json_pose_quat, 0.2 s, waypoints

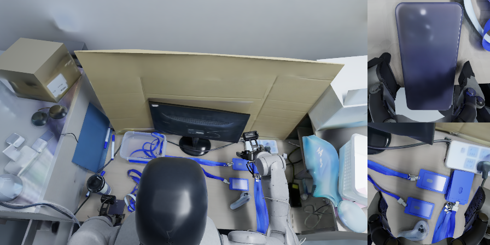R 464 -350 212, 57 15 -81, 26 -96 1, 121. L 129 330 11, 37 -1 -93, -4 -100 0, 91. Camera 2 -38 1338, 47 3 -88, 7 -100 1
{"right": {"position": [0.464, -0.350, 0.212], "rotation": [0.037, -0.943, -0.127, -0.305], "gripper": 0.121}, "left": {"position": [0.129, 0.330, 0.011], "rotation": [0.004, 0.982, -0.017, 0.188], "gripper": 0.091}}

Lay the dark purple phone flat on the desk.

{"left": {"position": [0.129, 0.329, 0.011], "rotation": [0.006, 0.982, -0.027, 0.188], "gripper": 0.086}}
